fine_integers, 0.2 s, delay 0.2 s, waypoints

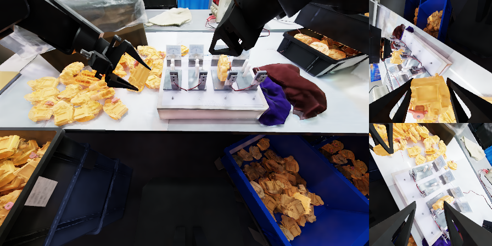R 527 -55 794, 54 38 -75, 81 -46 36, 55. L 497 151 712, 1 -70 -72, -51 62 -60, 67. Base. Camera 219 27 935, 50 0 -86, 0 -100 0
52670,-5486,79417,-24339,-16307,-11003,5464,49700,15051,71182,7241,-26495,10784,6660,0,0,0

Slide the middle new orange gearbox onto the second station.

49473,-2502,79924,-18053,-21056,-13397,5636,46594,13353,74043,1429,-26089,10188,4830,-50,-21,1
